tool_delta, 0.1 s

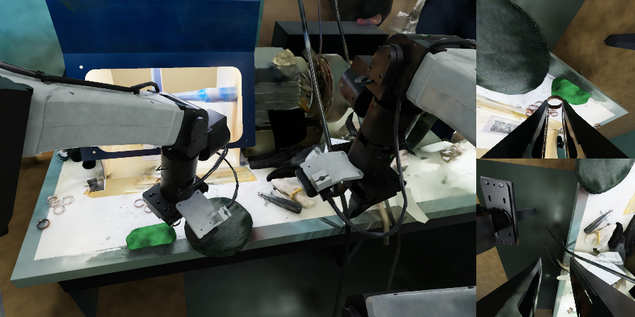R 213 358 302, 1 100 0, -33 1 94, 44. L -86 475 337, -12 99 5, -65 -4 -76, 22. Camera 549, 6 67 74, 100 -9 0

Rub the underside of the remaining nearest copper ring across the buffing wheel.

R500500500500500500501 L534448487504499506497
